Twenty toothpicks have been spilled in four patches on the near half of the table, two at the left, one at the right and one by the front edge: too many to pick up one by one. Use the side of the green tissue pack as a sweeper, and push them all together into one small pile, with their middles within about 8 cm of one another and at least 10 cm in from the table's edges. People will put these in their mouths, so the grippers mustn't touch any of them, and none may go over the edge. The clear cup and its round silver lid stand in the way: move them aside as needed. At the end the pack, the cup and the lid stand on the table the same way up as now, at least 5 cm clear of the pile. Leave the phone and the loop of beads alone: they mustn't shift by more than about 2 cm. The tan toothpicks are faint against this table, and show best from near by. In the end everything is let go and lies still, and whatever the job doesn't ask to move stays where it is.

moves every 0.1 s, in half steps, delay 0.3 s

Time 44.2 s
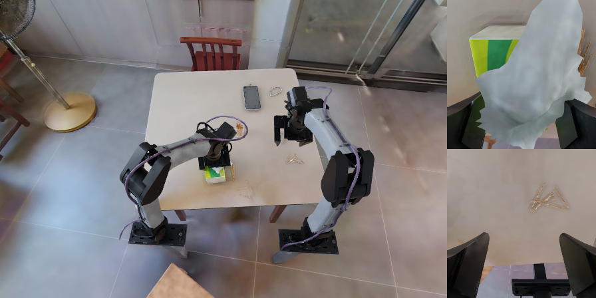C560 R561702372499596528600502497087 L488725356498595531599498512070

L482498493
L482498493
L482498493
L482498493
L482498493
L484498493
L486500493
L489500493
L489500493
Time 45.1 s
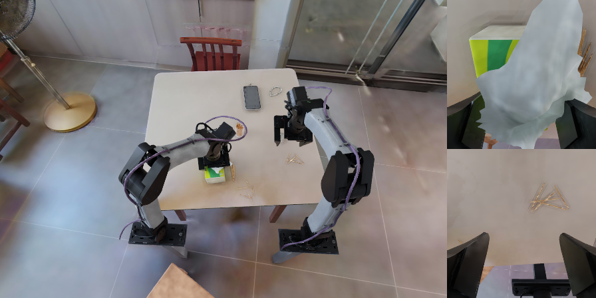C560 R561702372499596528600502497087 L488725356499595531599498511070

L492500495
L492500495
L492500495
L492500495
L492500495
L492500495
L492500495
L492500495
L492500495
L492500495
L494500494
L496500496
L498500496
hold
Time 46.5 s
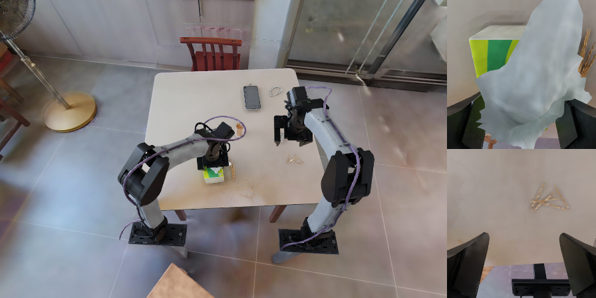C560 R561702372499596528600502497087 L487725356498595530599499511070

hold
hold
hold
L500500500502500500517
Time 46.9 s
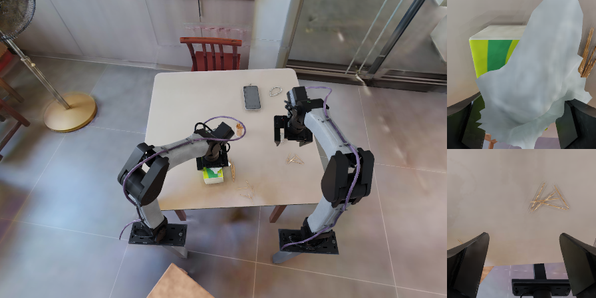C560 R561702372499596528600502497087 L486725355497595530599499512070

L502500500502500500517
L502500500502500500516
L511494509
L515490517508500495500
L517490519508500495500
